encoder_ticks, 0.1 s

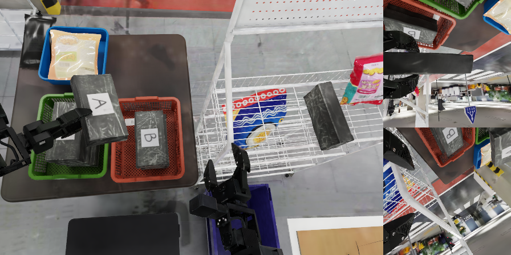R joints 61 -31 -23 -137 18 10 0, 337 -372 184, 93 3 -36, 32 -56 77, 92. L joints -11 43 -37 -111 123 15 17, 455 10 161, 54 -75 -38, 12 -37 92, 47. Camera 171 -218 867, 32 -10 -94, -5 -99 9
2746,1700,1782,485,2247,2165,2053,92,1924,2538,1622,790,3447,2216,2244,47

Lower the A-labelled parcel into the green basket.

2758,1709,1708,515,2164,2138,2100,91,1915,2557,1637,813,3457,2261,2238,4
